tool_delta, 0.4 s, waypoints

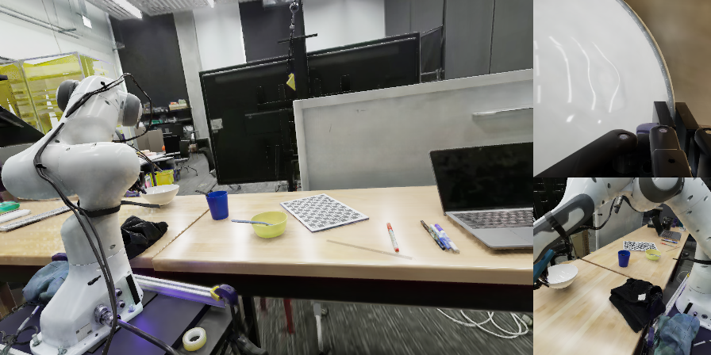R -621 292 1214, 47 88 -4, -88 47 1, 7. Camera 367, -3 23 97, 99 12 0

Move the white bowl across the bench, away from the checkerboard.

R491505507503497501493
